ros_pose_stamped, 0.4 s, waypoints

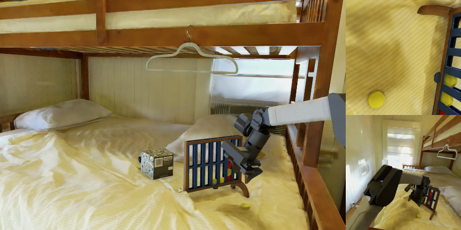R 497 -151 109, 37 13 -92, 92 -19 34, 53. Camera 106 600 482, 70 -69 -19, -70 -72 3
pose: {position: {x: 0.4970, y: -0.1508, z: 0.1086}, orientation: {x: 0.748, y: 0.634, z: 0.185, w: 0.071}}
gripper: {position: 0.0531}

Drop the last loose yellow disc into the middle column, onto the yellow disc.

pose: {position: {x: 0.4846, y: -0.1512, z: 0.0441}, orientation: {x: 0.630, y: 0.775, z: -0.045, w: 0.023}}
gripper: {position: 0.0525}
